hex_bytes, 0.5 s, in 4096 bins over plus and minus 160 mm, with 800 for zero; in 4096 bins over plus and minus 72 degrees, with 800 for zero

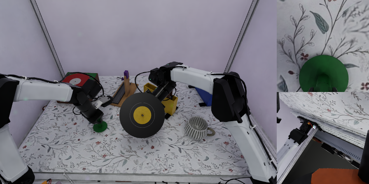R 0 494 436, -71 43 -56, 70 56 -45, 20. L -209 606 490, 18 96 21, 76 0 -65, 20. Camera 654, -1 65 76, 100 2 0

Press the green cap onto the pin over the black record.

800800800800800800FFFA858962EB83D7E9875FFF
